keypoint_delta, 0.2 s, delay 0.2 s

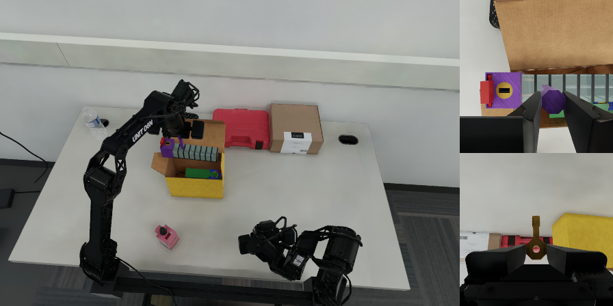R 130 975 323, -17 61 78, -98 -3 -19, 26. L -161 804 601, 2 96 29, 99 1 -11, 18. Camera 1136, 2 84 55, 100 -2 0

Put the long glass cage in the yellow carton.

R500500500474499495525501505 L508504501480499504515500499
